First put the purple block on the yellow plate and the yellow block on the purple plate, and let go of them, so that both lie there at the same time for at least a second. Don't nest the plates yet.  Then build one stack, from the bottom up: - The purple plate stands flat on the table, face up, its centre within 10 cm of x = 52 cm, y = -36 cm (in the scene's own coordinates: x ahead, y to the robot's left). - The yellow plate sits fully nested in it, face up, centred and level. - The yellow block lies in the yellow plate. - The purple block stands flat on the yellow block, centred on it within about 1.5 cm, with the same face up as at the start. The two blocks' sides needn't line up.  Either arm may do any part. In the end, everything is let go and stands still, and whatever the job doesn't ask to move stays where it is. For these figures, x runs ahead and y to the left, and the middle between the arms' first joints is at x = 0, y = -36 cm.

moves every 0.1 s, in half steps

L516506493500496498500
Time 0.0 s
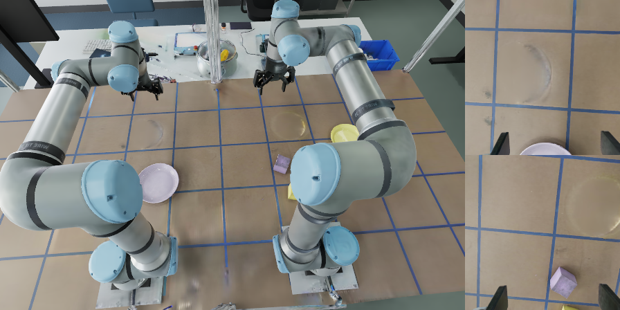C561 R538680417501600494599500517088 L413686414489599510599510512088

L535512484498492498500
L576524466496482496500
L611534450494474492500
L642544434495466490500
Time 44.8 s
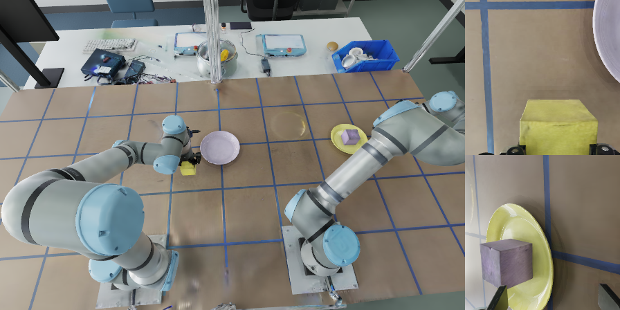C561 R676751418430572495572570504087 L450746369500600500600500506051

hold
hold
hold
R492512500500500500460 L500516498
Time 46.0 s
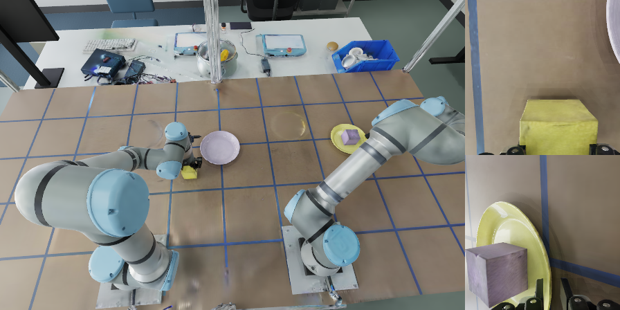C561 R670758417430572495572570504017 L450755369500600500600500507051

R488510499502500498495 L500506500
R492504500
R496502500
hold
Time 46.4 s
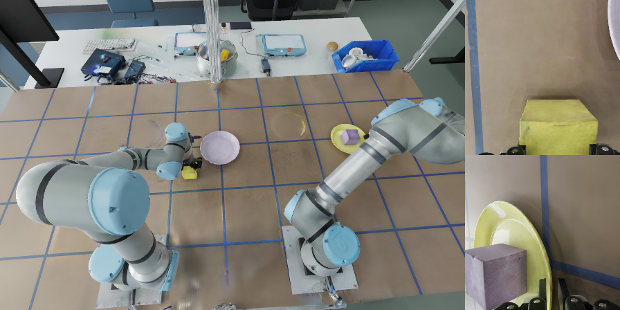C561 R669759417431572495572569505014 L450756369500600500600500507051

hold
hold
hold
hold
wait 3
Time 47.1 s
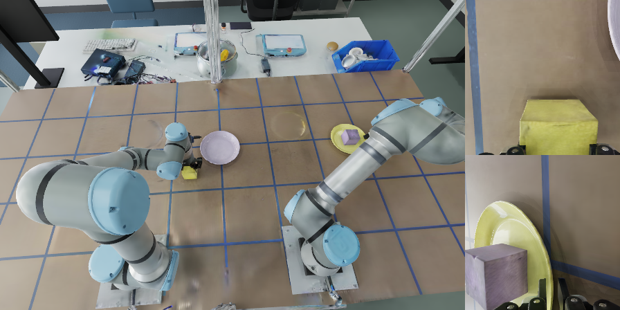C561 R669759417431572496572569505014 L450756369500600500600500506051

R500498500498500502485 L500500500500500500537
R500498500498500502485 L500500500500500500537
R500496500498500500485 L500478500500500500537
L500458500500500500537
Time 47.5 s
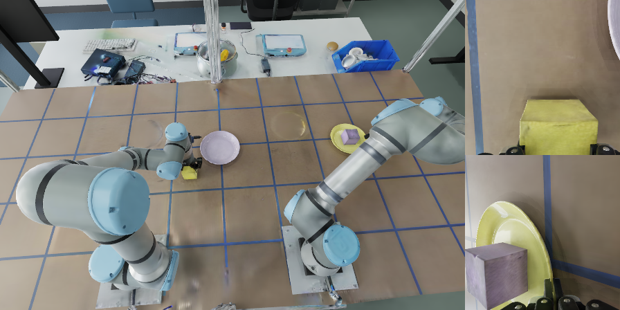C561 R669758417431572495572569505004 L450755369500600500600500506060

R488502499 L508412504500500496535
R476502499 L515372509500500494520
R450502495 L553366523501500486505
R428500492 L586370537501500478500
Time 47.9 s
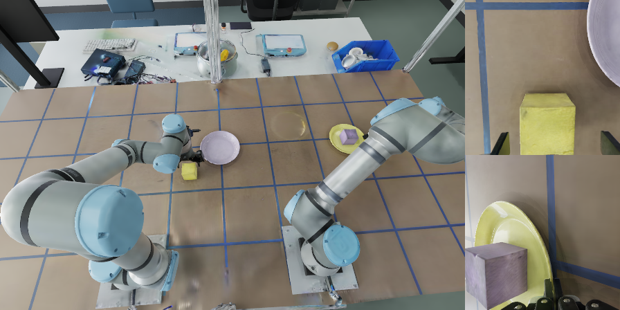C561 R666759417431572495572569504004 L452743370503600500600497506087

R406498490 L627406554502500468500
R390498490 L656436565502500460500
R381500487 L678464573503500456500
R375500487 L690482577503500452500
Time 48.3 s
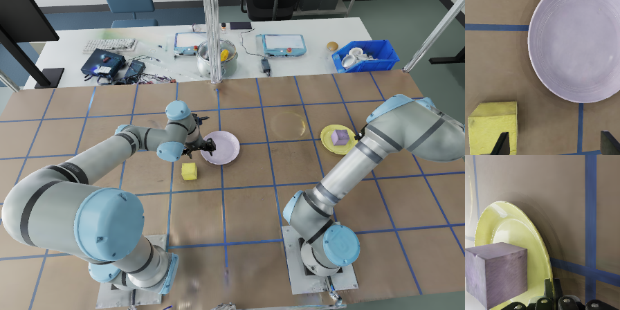C561 R654759416431572495572569504004 L469734377518598500598482506087

R371500486 L696490582505500452500
R371500486 L698494582505500450500
R369500486 L698496582503500450500
R369500486 L698496582503500450500
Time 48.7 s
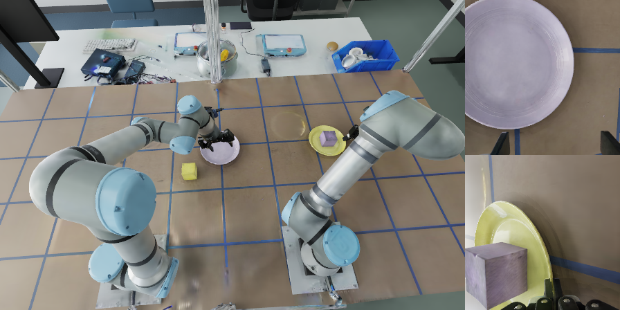C561 R639759414431572495572569504004 L493733387537593502593463506087

R369500486 L698498582503500450500
R371500486 L698498582503500450500
R371500484 L698512580503500452500
R371500484 L696526578503500452500
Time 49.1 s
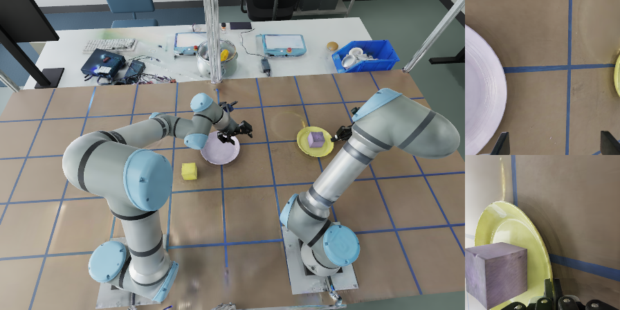C561 R623759413431572495572569504004 L516733397556583504583444506087

R371500484 L676560565502500460500
R369500484 L659588553502500466500
R371500486 L620598537501500476500
R371500486 L589596525501500484500
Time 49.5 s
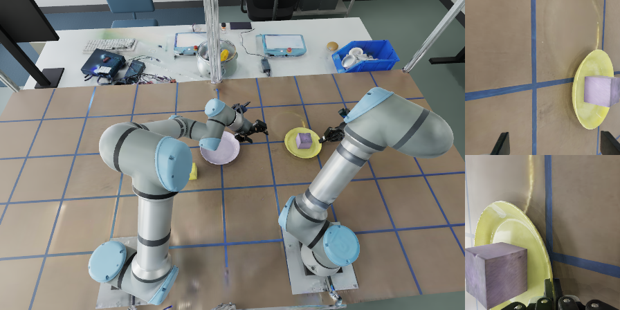C561 R608759411431572495572569504004 L535741404567574504574433505087

R385500487 L557578513501500490500
R399500488 L536560508
R422500489 L522540503
R440500492 L514528501
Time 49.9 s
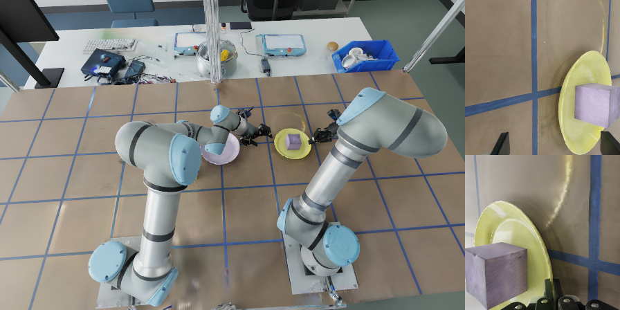C561 R595759410431572495572569504004 L541749406569572504572430505087

R458500494 L508516500
R472500496 L506510500
R482500497 L504506500
R490500497 L502504500
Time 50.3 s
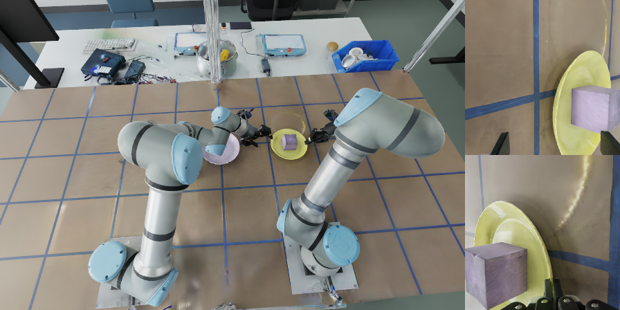C561 R591759409431572495572569504004 L541751406570572504572430505087

R494500500
R496500500
hold
hold
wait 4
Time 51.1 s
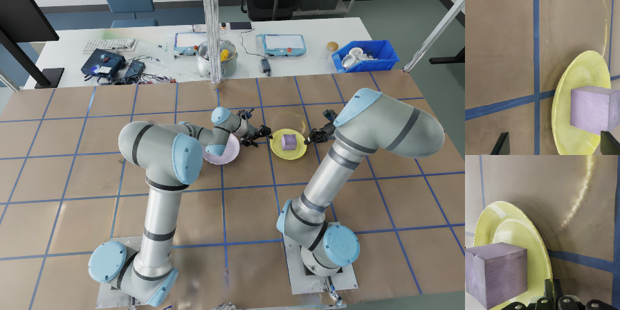C561 R591759409431572495572569504004 L541751406570572504571430505087

L512506499500500500460
L522514497500500500460
L532522498500500502460
L538530498
